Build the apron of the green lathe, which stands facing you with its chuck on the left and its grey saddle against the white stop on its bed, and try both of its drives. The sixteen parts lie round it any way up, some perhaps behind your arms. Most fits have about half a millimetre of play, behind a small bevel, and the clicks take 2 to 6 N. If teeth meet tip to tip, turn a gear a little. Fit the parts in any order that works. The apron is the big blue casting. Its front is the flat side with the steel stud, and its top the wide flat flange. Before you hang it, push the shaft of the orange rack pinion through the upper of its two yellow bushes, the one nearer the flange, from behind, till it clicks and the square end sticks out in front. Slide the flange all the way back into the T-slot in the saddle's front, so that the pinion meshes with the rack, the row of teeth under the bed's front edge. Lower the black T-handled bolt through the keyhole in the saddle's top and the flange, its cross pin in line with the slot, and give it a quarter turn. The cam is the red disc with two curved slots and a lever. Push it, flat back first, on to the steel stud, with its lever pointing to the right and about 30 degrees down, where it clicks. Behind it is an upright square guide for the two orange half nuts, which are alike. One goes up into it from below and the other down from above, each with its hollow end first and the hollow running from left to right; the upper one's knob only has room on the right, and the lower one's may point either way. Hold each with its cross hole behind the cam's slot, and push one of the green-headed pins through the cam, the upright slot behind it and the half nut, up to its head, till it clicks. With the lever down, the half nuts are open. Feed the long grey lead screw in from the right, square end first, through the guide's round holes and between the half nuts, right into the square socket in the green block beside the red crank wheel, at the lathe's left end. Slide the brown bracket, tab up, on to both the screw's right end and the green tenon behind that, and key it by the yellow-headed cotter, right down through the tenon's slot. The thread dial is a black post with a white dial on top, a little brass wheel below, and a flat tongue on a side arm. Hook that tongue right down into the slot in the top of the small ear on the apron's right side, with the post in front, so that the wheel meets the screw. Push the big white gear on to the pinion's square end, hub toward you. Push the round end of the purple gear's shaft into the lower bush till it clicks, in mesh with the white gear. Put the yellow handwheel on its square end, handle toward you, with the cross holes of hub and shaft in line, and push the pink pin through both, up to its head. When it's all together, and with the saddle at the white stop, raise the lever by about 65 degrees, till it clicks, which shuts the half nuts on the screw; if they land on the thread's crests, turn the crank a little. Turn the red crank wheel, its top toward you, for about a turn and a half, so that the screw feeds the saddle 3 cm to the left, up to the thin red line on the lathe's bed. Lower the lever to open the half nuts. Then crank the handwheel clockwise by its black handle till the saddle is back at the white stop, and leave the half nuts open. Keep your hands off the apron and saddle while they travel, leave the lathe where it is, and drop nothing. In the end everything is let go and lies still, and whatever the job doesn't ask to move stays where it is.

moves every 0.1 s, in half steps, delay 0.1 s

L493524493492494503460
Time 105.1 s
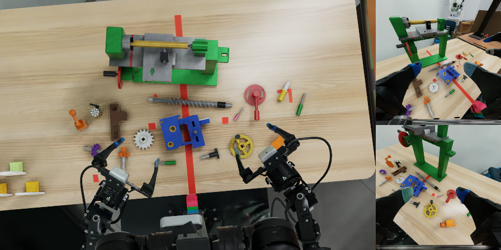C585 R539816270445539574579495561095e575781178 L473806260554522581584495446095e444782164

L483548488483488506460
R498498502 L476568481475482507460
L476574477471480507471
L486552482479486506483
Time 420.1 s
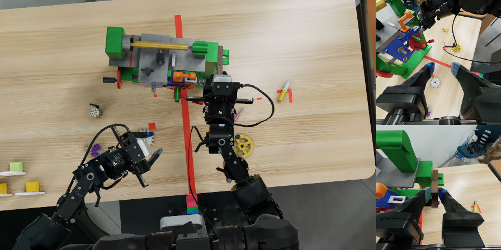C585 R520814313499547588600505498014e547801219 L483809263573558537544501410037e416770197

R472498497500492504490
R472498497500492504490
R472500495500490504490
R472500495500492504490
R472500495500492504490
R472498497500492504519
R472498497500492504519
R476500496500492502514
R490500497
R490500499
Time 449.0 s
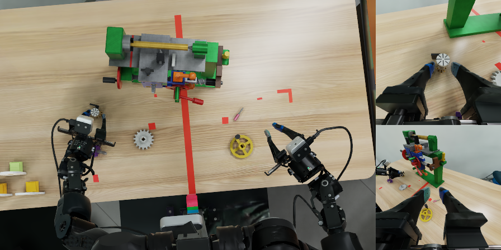C585 R550809276437527572576505565019e587772187 L436860289528554579595495470037e436793211

L500502502500502500462
L498500500500500500476
L498500500500500500486
L500500500500500500486
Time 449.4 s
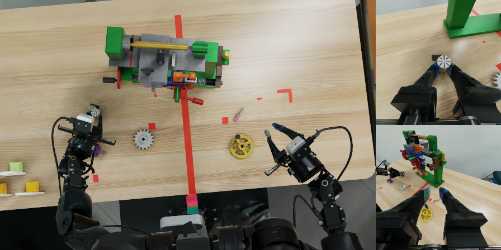C585 R550809276437527572576505565019e587772187 L436860289529554579595495469014e436793211

L498500500500500500486
L500500500
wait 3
L504470502
L509440507
L508408541514500499490
L507400567522498500490
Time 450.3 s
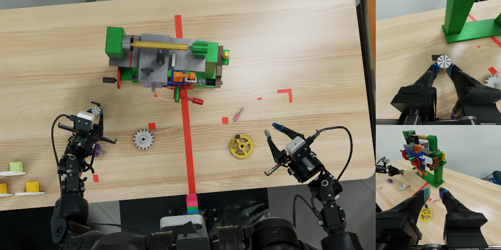C585 R550809276437527572576505565019e587772187 L438851292529553580595495468014e433792208

L504398575526496499490
L498388574528496499490
L493388568528496499490
L493386564528498499490
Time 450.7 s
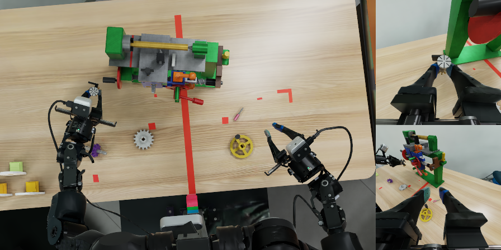C585 R550809276437527572576505565019e587772187 L439832305528538588595499470014e432790209

L494384558528498499490
L492380554528496499490
L495380548528496499490
L497378544528498499490
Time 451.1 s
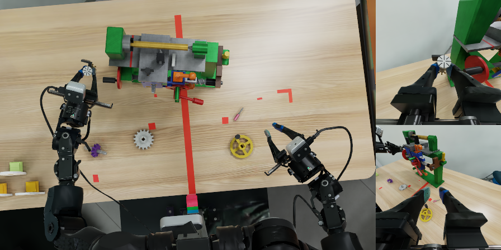C585 R550809276437527572576505565019e587772187 L439810315527521594596503472014e430788213

L498376538528498501490
L497372534528498501490
L501372528528500503490e504494522
L502372524530500505490e504494524
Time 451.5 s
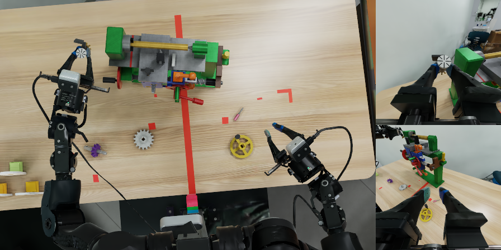C585 R550809276437527572576505565019e587772187 L439788322526505596596509474014e430786217

L518378518531504511490
L533388511528506519490
L554430500521512526490
L569470491517516530490
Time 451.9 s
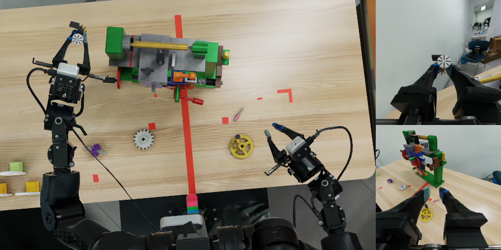C585 R550809276437527572576505565019e587772187 L445767325530490595593525473014e430785221

L549496493508510519490
L545508489505510515490
L558514484506514517490
L572522479508518519490
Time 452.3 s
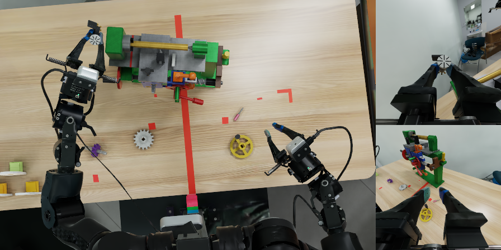C585 R550809276437527572576505565019e587772187 L455768322540490591586540467014e430784221

L573524477507518515490
L571522473507518513490
L571520471509518511490
L548514481505512507490
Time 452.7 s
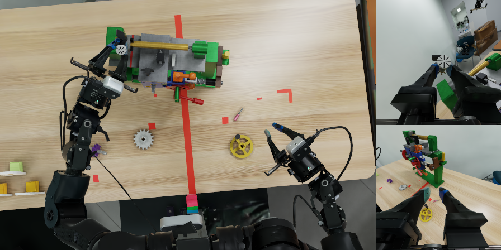C585 R550809276437527572576505565019e587772187 L469773318551490585577550460014e431786220

L548514481504512504490
L555516475506514505490
L570520469506516505490
L546516479504510504490
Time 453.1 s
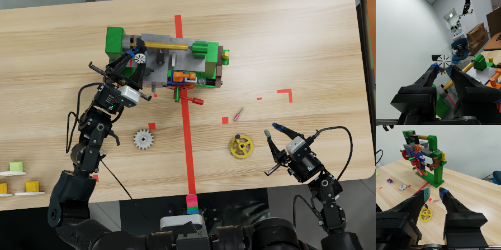C585 R550809276437527572576505565019e587772187 L480776313559490580571554455014e433788220

L546516481502506502490
L554524481500504502490
L571532477498506502490
L546524485
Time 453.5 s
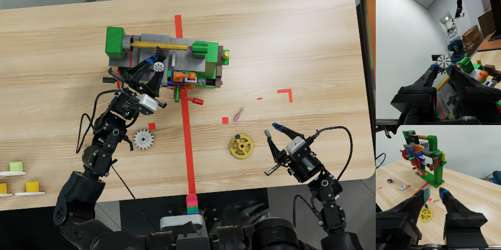C585 R550809276437527572576505565019e587772187 L489780310562490578568556453014e436790219

L543524488496496502490
L551530491494490503490
L570536485492492501490e549532493
L545524489494496499490e537522492
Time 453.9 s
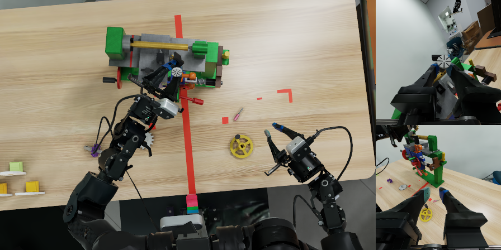C585 R550809276437527572576505565019e587772187 L499786308559494580569556453014e441794219

L544518486492488497490
L550520485490478497490
L571514475491482493490
L555518470483482488490
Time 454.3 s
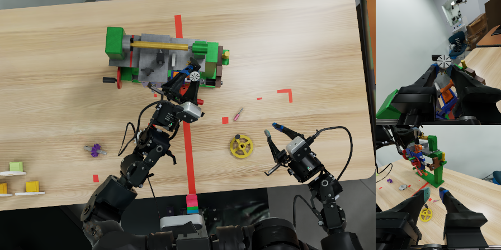C585 R550809276437527572576505565019e587772187 L511791305549500587575552458014e451799217

L535514469478478484490
L522514466474480479490
L510516465472484477490
L495522469470486477490
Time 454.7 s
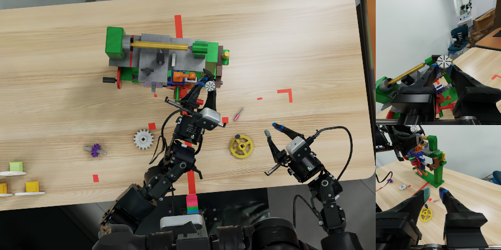C585 R550809276437527572576505565019e587772187 L515795300537511592586535462014e460802213

L491524471470488477490e504504482
L486526476470486479490e497502490
L486528480470488481490
L483530486470486481490
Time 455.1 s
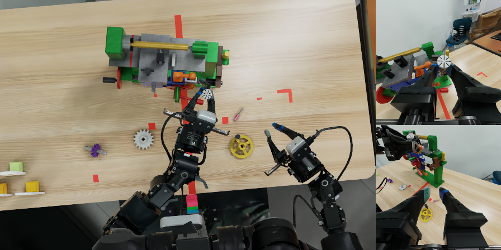C585 R550809276437527572576505565019e587772187 L513800295532526591592513464014e462803209

L481534490470484479490
L478532498472482479490
L480534502470480481490
L485526507472476481490e523500512
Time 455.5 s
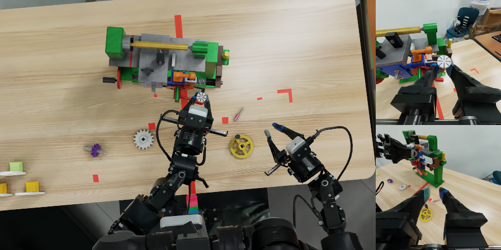C585 R550809276437527572576505565019e587772187 L510807294526541587596494474014e465803208

L491520509476474479490e528498517
L494508519486482499490
L494502523493490513490
L494498523498492516490
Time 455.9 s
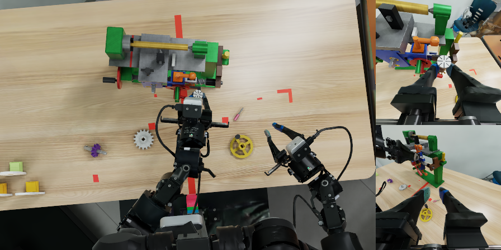C585 R550809276437527572576505565019e587772187 L509810296517551584598486488014e469803210

L498500518499496512490
L501502514499500510490
L496498516
L498496516
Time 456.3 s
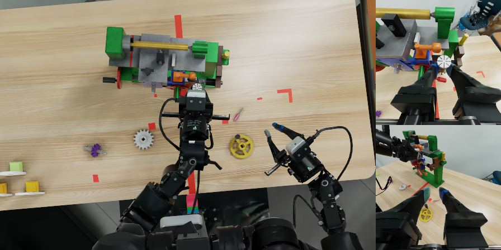C585 R550809276437527572576505565019e587772187 L508811300511553584599494491014e471802215

L498496516
L497498510
L495498506
hold
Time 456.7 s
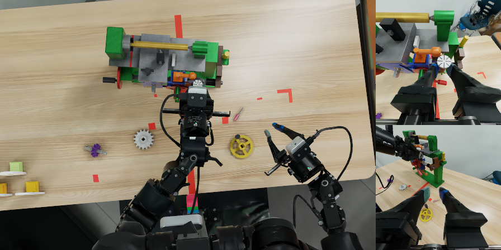C585 R550809276437527572576505565019e587772187 L508810302511553584599495490014e471801217

hold
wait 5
L498504498498498500490
L498508498496498500490
L498510498
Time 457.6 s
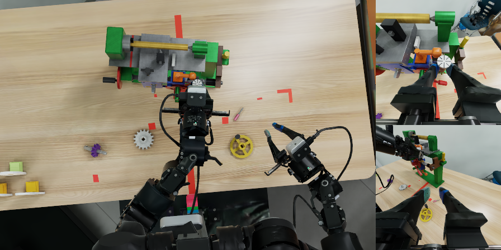C585 R550809276437527572576505565019e587772187 L508810302511553584599495490014e471801217

L498510498
L500508496
L498508498
L498508498
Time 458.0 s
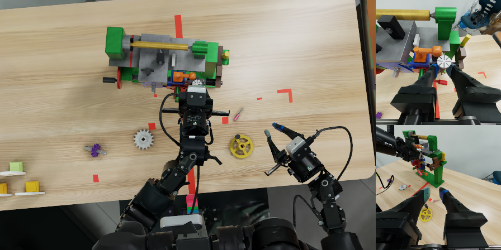C585 R550809276437527572576505565019e587772187 L508811302511554584599495491014e471801217

L498510498
L498512498
L498512498
L498512496
